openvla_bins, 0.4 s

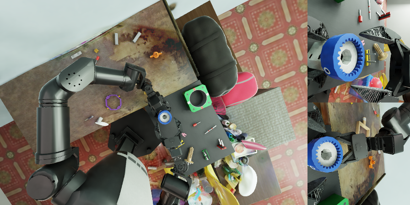R 66 92 734, -23 -88 41, 96 -27 -3, 92. L 68 78 807, 44 70 57, -87 50 6, 57. Camera 819, 0 11 -99

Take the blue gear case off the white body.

127 122 131 128 128 128 255 128 128 128 128 128 128 42
